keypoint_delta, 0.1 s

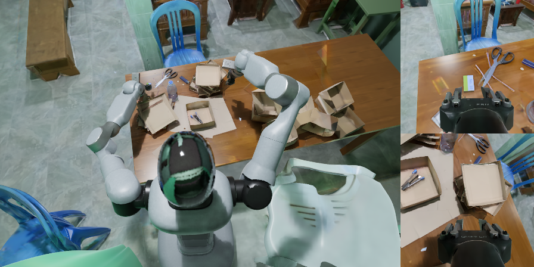R 162 1033 876, -16 90 39, 18 -37 91, 38. L -348 1191 963, 4 73 68, 100 -1 -5, 48. Camera 1254, 0 89 46, 100 0 0

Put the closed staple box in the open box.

R500500500498502497500499505 L494513514492505498501503496
